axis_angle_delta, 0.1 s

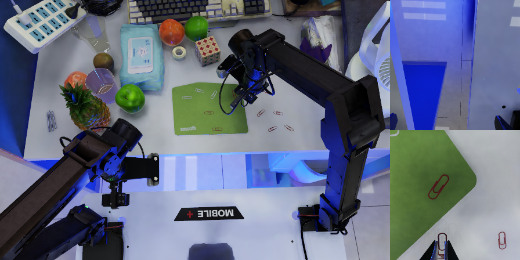R 336 -131 40, -2 -1 -100, 70 -71 -1, 7. L 125 217 76, 0 1 -100, -100 3 0, 86. Camera -31 36 871, 32 -1 -95, -6 -100 -1

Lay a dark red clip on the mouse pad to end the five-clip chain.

right position: -0.9 2.7 0.0; rotation: 0.00 -0.05 1.00 10.9; gripper: 0.0
left position: 0.0 0.0 0.0; rotation: -0.99 0.02 -0.15 0.1; gripper: 8.7
